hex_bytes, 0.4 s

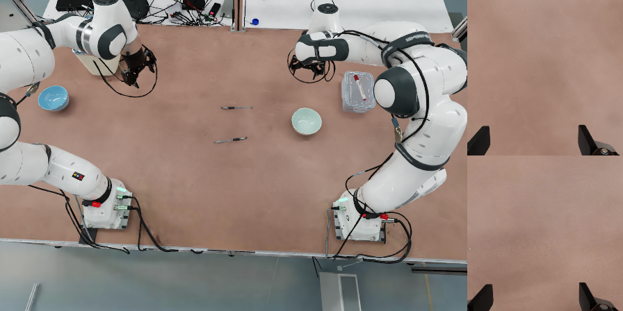R 320 997 800, 1 100 -1, 96 -2 -28, 89. L -358 875 687, 0 100 0, 58 0 82, 89. Camera 1133, 0 93 38, 100 0 0

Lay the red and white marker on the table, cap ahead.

920DC87787F080C5E400E800800800800800800000
